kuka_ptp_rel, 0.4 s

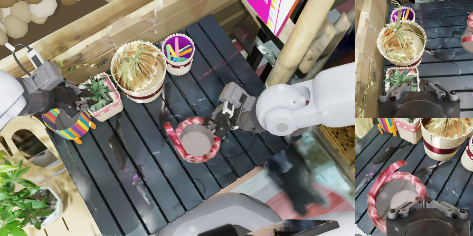R joints -2 46 -80 106 83 -24 23, 369 -37 142, 29 39 -88, 72 -69 -6, 4. L joints -16 -36 83 -79 -43 11 35, 506 213 199, 14 -46 -88, -98 -21 -5, 20. Camera 162 103 1036, 26 -9 -96, -32 -95 0

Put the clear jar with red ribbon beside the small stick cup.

R: PTP_REL {A1 0.87, A2 -2.01, A3 1.92, A4 -4.04, A5 2.74, A6 0.69, A7 -1.93}
R: GRIP(0.0)
L: GRIP(20.7)
